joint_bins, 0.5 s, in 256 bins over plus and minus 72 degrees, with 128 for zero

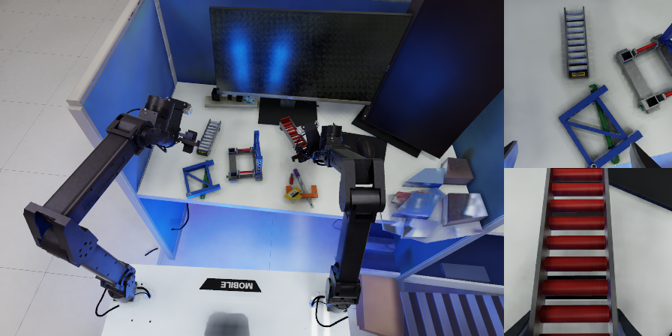R joints 1 118 75 -2 -20 -17, 519 -232 63, 64 33 -70, 45 -89 -1, 47. L joints -21 87 87 -50 -3 0, 389 173 254, 59 -15 -79, -29 -95 -4, 68. Camera -171 -44 946, 56 0 -83, 4 -100 3

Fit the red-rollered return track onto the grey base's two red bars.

128 128 128 128 128 128 97 128 128 128 128 128 128 194
